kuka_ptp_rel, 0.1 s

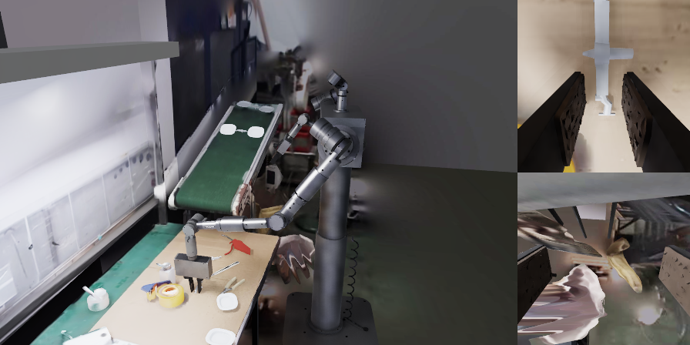R joints 65 -106 -59 -142 30 86 -8, 295 -454 324, 55 -3 -83, -3 -100 2, 78. L joints 50 100 -95 -43 -18 77 84, 540 420 13, -1 -8 -100, -100 9 0, 25. Camera 88 1769 1053, 13 -93 -34, -99 -13 0

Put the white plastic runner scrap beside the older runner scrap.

L: GRIP(16.2)
